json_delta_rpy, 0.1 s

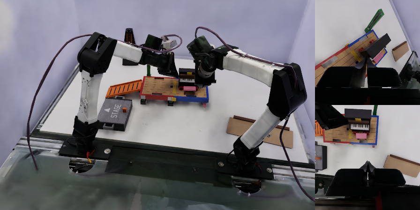R 251 -123 194, 70 7 -71, 10 -99 0, 0. L 412 -9 128, 51 -70 -50, -55 -72 43, 0. Camera -714 -79 863, 77 11 -63, 14 -99 0

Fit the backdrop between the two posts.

{"left": {"position": {"x": 0.3, "y": 2.8, "z": 0.1}}}
